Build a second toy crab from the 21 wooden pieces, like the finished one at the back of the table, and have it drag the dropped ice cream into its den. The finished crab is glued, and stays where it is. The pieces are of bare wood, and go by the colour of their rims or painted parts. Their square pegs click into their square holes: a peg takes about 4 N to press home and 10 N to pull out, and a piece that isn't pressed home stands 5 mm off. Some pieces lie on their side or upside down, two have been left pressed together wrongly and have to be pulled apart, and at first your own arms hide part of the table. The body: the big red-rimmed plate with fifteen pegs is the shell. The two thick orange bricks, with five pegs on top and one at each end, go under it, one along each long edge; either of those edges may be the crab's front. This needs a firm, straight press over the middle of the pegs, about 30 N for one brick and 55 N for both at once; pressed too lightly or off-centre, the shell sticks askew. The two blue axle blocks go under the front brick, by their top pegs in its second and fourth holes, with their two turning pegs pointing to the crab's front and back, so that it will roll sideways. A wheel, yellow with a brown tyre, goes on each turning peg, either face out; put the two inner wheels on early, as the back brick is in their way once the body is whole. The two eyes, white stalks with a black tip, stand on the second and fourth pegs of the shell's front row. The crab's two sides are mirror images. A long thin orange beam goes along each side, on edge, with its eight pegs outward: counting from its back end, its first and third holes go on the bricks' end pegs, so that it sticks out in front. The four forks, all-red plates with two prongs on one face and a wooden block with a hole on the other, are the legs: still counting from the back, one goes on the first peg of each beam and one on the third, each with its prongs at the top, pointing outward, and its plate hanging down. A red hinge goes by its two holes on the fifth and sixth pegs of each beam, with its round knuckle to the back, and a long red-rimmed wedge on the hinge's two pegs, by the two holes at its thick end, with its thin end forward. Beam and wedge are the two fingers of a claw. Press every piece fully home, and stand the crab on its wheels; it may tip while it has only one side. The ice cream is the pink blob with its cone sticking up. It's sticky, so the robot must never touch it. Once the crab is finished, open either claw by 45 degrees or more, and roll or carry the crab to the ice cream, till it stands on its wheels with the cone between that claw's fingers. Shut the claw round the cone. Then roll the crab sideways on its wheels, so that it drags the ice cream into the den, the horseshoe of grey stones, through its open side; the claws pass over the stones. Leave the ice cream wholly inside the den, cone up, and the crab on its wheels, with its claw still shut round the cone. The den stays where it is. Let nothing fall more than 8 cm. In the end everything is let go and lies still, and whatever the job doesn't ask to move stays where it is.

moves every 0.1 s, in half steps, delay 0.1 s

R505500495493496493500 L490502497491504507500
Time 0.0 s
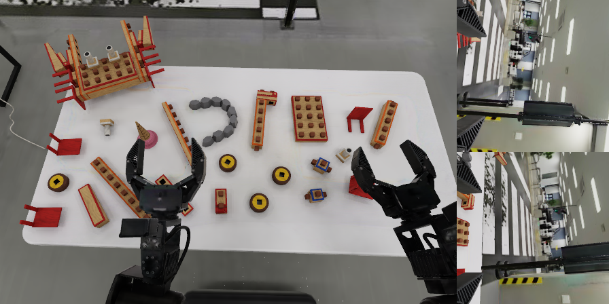C567 R579629316481505598598508518104e595624168 L470620317501479598600491497103e455627171

R509498489484492484500 L483502492484508514500
R518490484481488477500e588470505 L469498486477512519500e396464479
R518488482477486473500e595466512 L466500484473514523500e379454483
R521492480475484471500 L468494482474514527500
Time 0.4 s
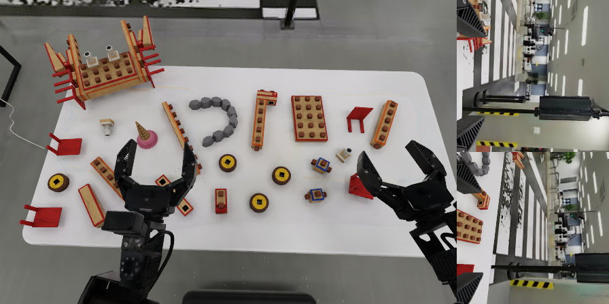C567 R581629314476520595597499524104e604621169 L466622316509493599600500491103e443623168

R518486482477484473500 L468496482475514525500
R522486485477484471500 L466498484473514525500
R520482484477484471500 L464496485472514527500
R522482485477486471500 L464494483472514527500
